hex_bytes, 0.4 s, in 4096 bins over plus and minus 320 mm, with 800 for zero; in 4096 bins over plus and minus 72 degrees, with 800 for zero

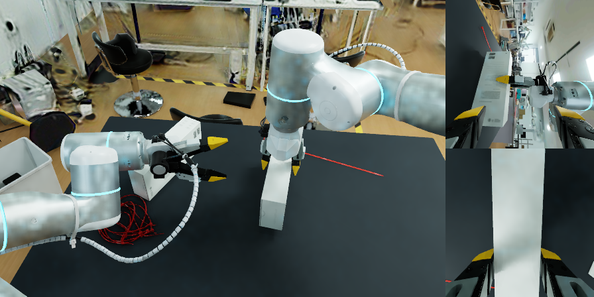R 154 678 658, 1 100 -1, -97 1 24, 74. L 3 598 616, 100 4 7, 4 -100 2, 110. Camera 792, 0 67 74, 100 0 0

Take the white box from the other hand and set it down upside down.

7FE7FD7FB800800800B79800800800800800800375
